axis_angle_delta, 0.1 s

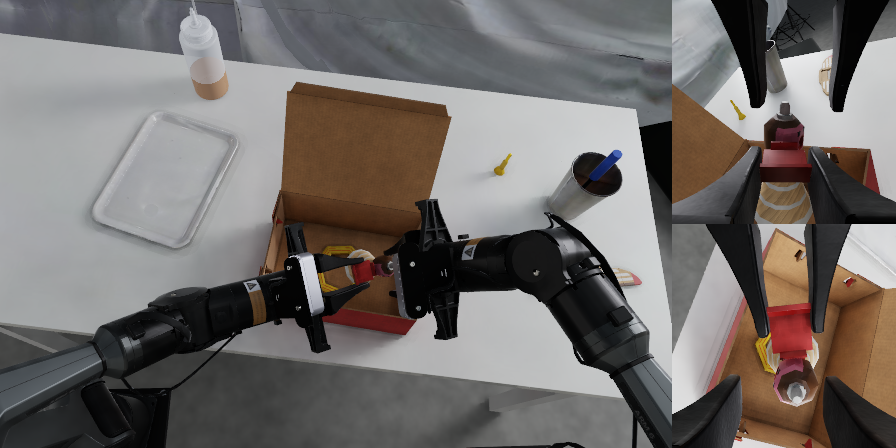R 227 -63 230, 15 53 -83, 90 28 34, 45. L 222 -10 212, 47 -83 -28, -85 -35 -39, 27. Camera -2 14 851, 42 2 -91, 14 -99 5

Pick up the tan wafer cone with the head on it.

right position: 0.1 -0.1 -0.1; rotation: 0.19 0.25 -0.95 13.7; gripper: 4.6
left position: -0.2 0.2 0.3; rotation: -0.23 0.15 -0.96 7.3; gripper: 2.0
